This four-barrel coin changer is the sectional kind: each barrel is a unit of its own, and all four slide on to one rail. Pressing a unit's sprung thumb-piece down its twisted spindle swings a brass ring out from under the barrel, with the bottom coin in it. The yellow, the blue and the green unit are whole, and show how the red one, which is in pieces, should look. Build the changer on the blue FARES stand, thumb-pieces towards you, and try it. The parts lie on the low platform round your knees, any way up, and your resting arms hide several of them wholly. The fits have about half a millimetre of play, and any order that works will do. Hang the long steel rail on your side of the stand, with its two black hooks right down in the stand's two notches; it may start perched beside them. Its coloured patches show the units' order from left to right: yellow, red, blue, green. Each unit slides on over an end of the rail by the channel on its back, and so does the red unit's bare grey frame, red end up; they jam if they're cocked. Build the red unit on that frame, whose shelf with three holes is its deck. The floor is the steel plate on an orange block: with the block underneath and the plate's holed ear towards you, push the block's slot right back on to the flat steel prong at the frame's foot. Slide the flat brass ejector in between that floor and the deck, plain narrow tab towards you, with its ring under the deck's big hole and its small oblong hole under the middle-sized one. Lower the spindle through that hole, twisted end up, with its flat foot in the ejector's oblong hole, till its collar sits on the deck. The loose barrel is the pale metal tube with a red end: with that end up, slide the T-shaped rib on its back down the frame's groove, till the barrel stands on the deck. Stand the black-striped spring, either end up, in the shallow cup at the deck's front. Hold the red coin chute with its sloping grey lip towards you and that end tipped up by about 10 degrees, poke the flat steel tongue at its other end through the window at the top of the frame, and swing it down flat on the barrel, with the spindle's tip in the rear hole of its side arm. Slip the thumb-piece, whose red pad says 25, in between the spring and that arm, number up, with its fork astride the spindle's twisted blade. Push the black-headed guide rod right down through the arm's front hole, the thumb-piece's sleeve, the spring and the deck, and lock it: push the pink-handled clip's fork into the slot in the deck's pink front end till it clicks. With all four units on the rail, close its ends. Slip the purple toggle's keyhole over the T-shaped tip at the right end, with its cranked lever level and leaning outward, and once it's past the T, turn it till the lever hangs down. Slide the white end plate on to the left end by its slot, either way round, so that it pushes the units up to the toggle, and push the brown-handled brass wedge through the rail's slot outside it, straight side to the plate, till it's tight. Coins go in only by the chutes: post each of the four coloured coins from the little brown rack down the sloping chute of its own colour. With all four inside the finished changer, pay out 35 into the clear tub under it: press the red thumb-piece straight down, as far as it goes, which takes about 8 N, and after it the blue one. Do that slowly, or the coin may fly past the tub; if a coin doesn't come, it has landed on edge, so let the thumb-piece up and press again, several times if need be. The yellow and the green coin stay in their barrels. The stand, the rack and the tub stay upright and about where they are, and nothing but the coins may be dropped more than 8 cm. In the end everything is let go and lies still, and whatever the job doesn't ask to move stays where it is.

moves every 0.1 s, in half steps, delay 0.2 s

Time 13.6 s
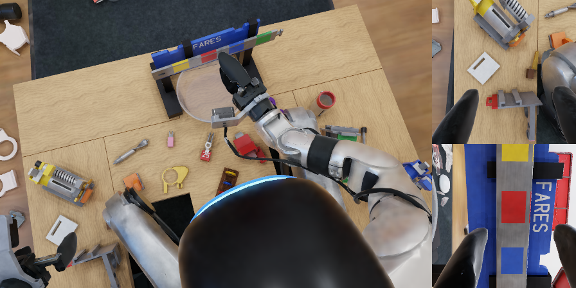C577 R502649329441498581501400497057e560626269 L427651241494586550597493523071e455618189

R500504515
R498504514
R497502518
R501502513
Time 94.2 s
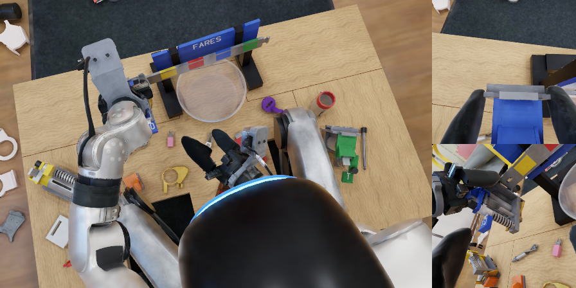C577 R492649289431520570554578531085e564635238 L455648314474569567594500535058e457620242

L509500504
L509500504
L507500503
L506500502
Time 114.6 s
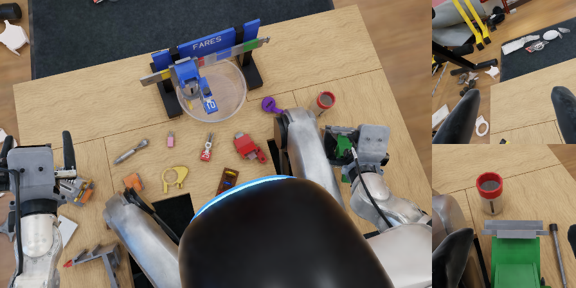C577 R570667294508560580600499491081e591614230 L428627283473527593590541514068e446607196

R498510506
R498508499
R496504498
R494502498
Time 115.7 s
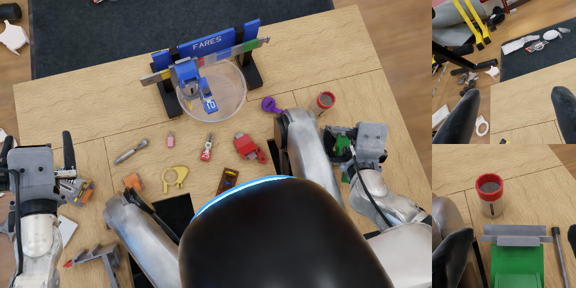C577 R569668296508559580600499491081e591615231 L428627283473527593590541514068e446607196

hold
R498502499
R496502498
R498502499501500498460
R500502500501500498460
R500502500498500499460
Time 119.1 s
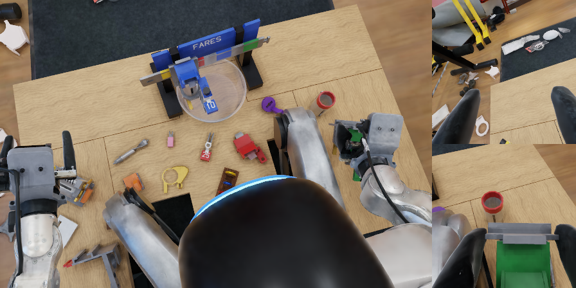C577 R569655295508561579600499491058e595606232 L428627283473527593590541514068e446607196

R499496502
R499496502
R499496502
R499496502
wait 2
R497492501
R497484501
R498486499
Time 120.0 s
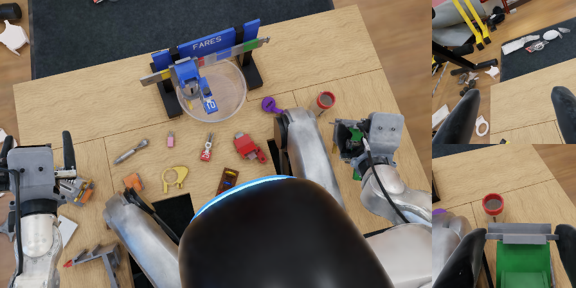C577 R569654296508560580600499491058e595606232 L428627283473527593590541514068e446607196

R501494498
hold
hold
hold
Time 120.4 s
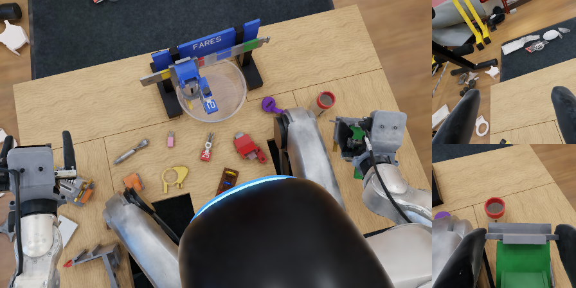C577 R569652296508559580600499491058e596605232 L428627283473527593590541514068e446607196

hold
R503482519511504500490 L516526498501502487516
R505460541523508503490 L531552498501506477516
R504452547527510502490 L538558498502506473509
R508444549531512504490 L547556502504508476500
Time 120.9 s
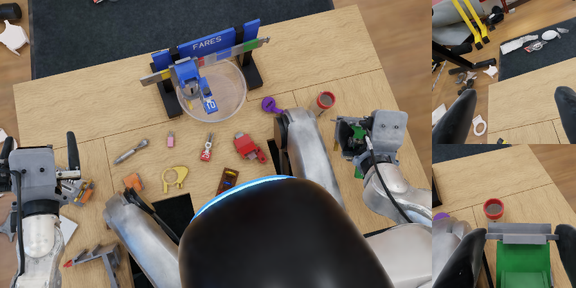C577 R569650298509557582599500489058e596605233 L430631283476528593593535513082e447610196

R512442546531514504490 L555556503504510474500
R512444544529512503490 L554550505504510476500
R513442542529512503490 L560546505504510474500
R515438538531514504490 L569544506505512472500
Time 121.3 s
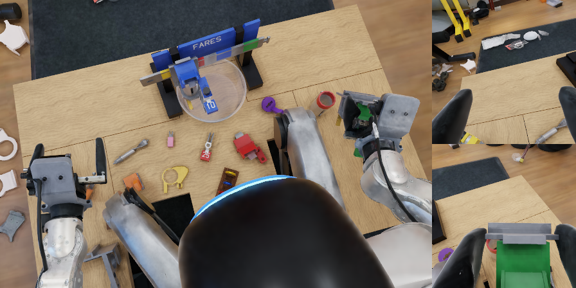C577 R570640307514541590598506483058e595608235 L439642283485529594598518510083e451617196

R513440536530514506490 L567540506506512474500
R514438534530514506490 L571534507505512476500
R518436531530514506490 L579530508506514474500
R516438528530514506490 L579526508506514474500
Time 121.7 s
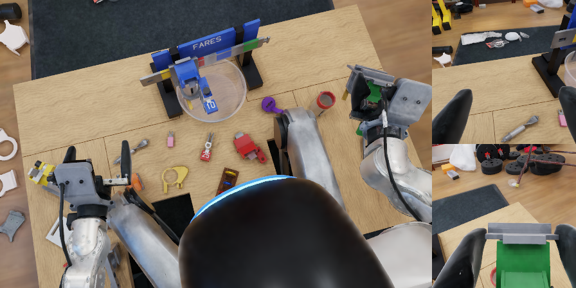C577 R571632312519528594597511477058e594610237 L448648284493528596600504506083e454623196

R518436525529514508490 L581522507508514475500
R519434523531514508490 L588518508509516473500
R518436518529514508490 L585514509510516476500
R519434516531514508490 L587508510510516476500
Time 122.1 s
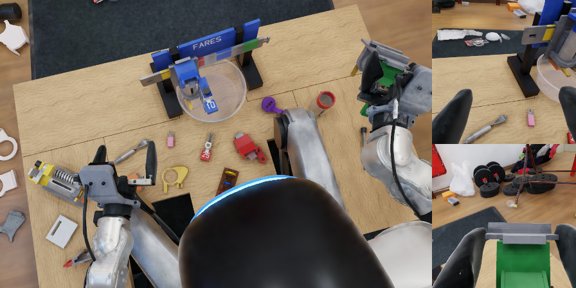C577 R574622316526515596594520472058e593612239 L461652285503524597599488500083e459628197

R520434515530514510490 L591504509511516474500
R521438513530514510490 L589502509510516476500
R522438509530514512490 L591498509508516475500
R524436505530516512490 L595494511509516473500
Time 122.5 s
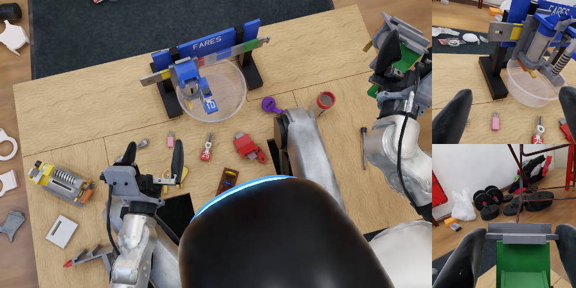C577 R577612319534500594589532468058e591615242 L475654288513516598596473491083e465634199

R522438505528514511490 L589492510509516473500
R521440502528514511490 L589492515509516473500
R524442499530514512490 L593492521508516471500
R523446496528514511490 L590490522505516472500
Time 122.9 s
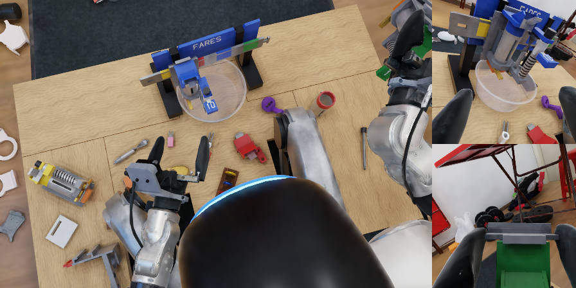C577 R580603320542490590583543466058e590617245 L488653291521508597590460484083e470638203

R524448495527512513490 L589494526501514472500
R525448493527512513490 L591496531499514471500
R525448493529512514490 L593500536497514471500
R523450490529514514490 L594500534495516476500
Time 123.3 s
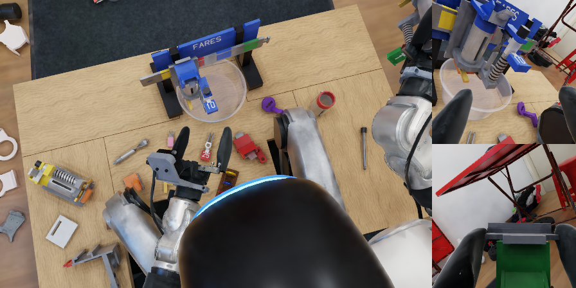C577 R584596319549483586578554466058e588618247 L498653296526504597584449480083e476641208

R524452488528514516490 L597496531494518478500
R525456486526512515490 L599494528495518481500
R529454482529514518490 L572494514496514488500
R532452479532516522490 L547494502500512494500
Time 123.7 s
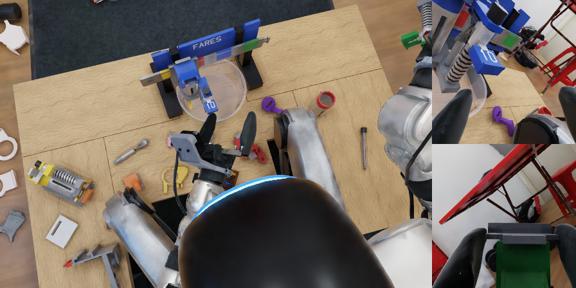C577 R588588317559476577567567470058e586620250 L511653303531504595575438478083e482642216

R536450476535516525490 L532490496502510496500
R537454474535516525490 L529486497504508495500
R537462474532516526490e468518530 L529484497504508495500
R534466475532516528490e462518534 L529482497504508495500
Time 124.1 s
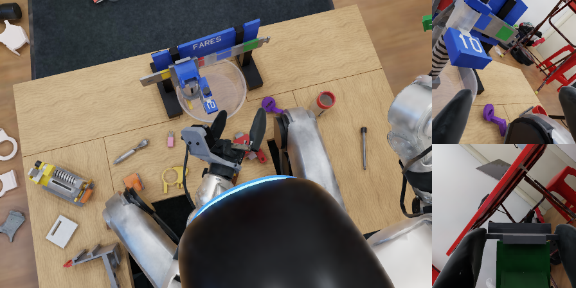C577 R594581313570473566552583478058e582622255 L512655303532505595575438478083e484642218

R531474476530514527490 L532482496504508495500
R529474477528512527490 L530482495504508495500
R508488512510506519490 L529482497504508495500
R486494544492498510490e464494550 L529480497504508495500
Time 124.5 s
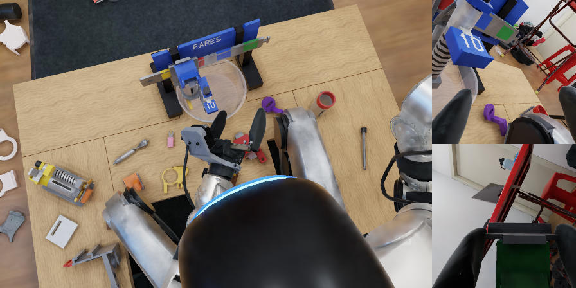C577 R600578309580478556533594489058e577623261 L512655303532505595575438478083e484642218

R466498568476490490490e468494541 L529480497504508495500
R456500575469486476490 L530480495504508495500
R449498576469484466490 L529482497504508495500
R445496577470482462490 L529482497504508495500
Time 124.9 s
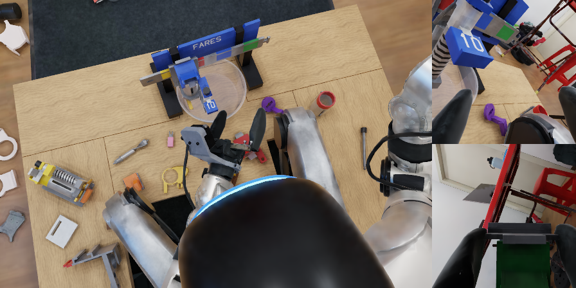C577 R597579317579484560533592481058e574622266 L512655303532506595575438478083e484642218

R441498575472480463490 L530482495504508495500
R439500575474480463490e489488521 L532482496504508495500
R437504574475478466490e486488523 L529482497504508495500
R436506571475478466490 L529482497504508495500
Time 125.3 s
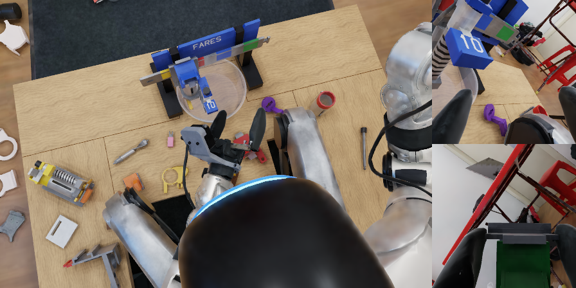C577 R588580331567481572555577468058e573620269 L512655303532506595575438478083e484642218

R436508567475478466490 L530482495504508495500
R434510566475476466490 L530482495504508495500
R433516563477474467490 L529482497504508495500
R432520561476474469490 L529482497504508495500
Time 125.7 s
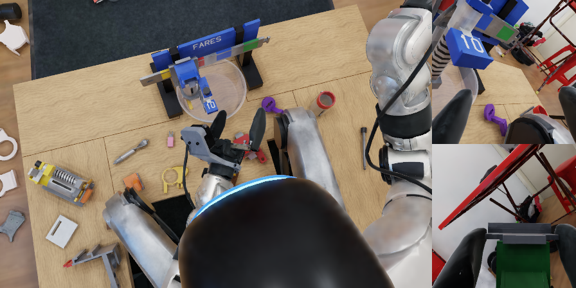C577 R580583340556482581571561465058e572618271 L512655303532506595575438478083e484642218

R432524556475474470490 L529482497504508495500
R432524554475474470490 L530482495504508495500
R434528551476472473490 L532482496504510495500
R435532547476472475490 L525484497504508495500
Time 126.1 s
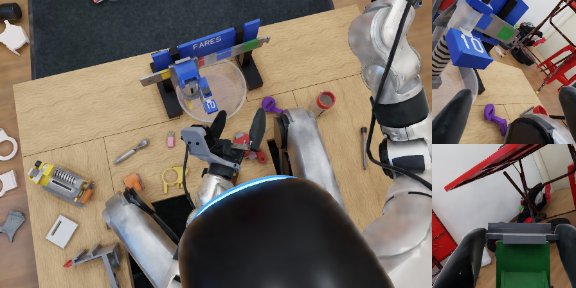C577 R569590350540489591585541467058e572616274 L513654303533505594575437478083e484642218

R436536541475472477490 L520486498504506495500
R437536539475472477490 L518486499503504497500
R439540533475472477490 L518488499503504497500
R442542530474474479490 L518488499503504497500
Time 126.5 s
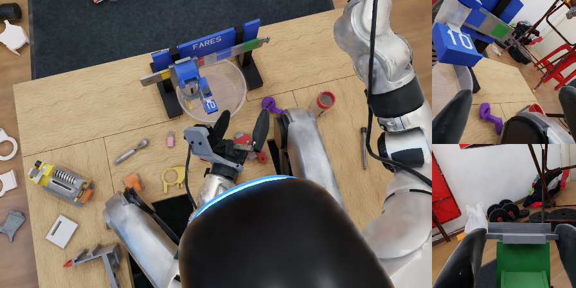C577 R559599357524501597594523477058e570613276 L514654303534505594574437477083e484642218

R447544524473474480490 L518488499503506497500
R449544520473474482490 L520488498503506497500
R451546514473474482490 L520488498503506497500
R452548511470474483490 L518488499503504497500
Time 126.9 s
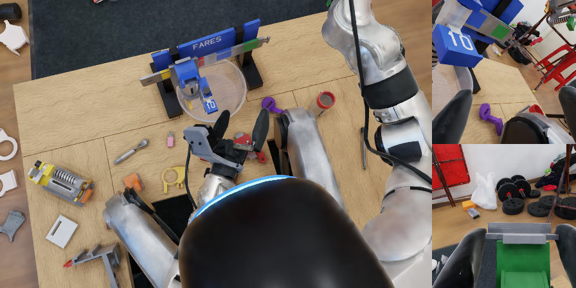C577 R549612361508520598599506491058e568611279 L514654303534504594574437476083e484642218

R458548507469474485490 L518490499503504497500
R462548502469476487490 L519490497503504497500
R466550495469478487490 L519490497503506497500
R467550491468478489490 L519488497502506496500
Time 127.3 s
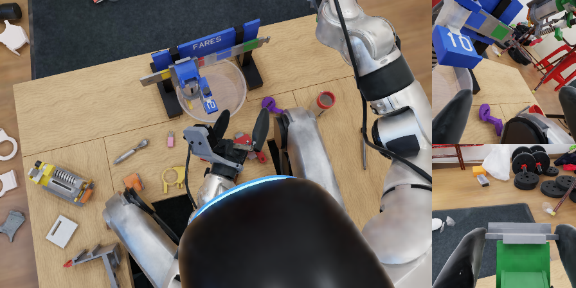C577 R543622361497537593600497505058e567609281 L514654303533504594574437477083e484642218

R471548486467478491490 L519490497502506496500
R475546481464480492490 L519488497
R480544475464482494490 L518488499
R484542470464484494490 L518488499
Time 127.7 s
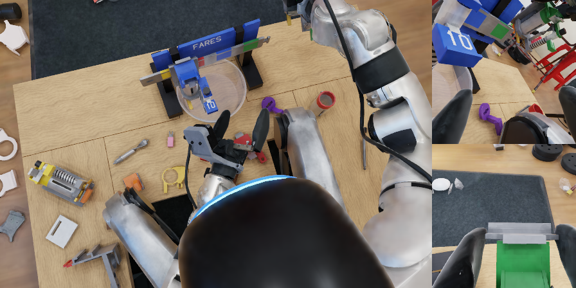C577 R539634357488558581598493519058e565606282 L514654303534505594574437476083e484642218

R488520482477488497490 L518488499
R490512481479490498490 L518488499
R490510481478492500490 L518488499
R491510479478492500490 L516490498
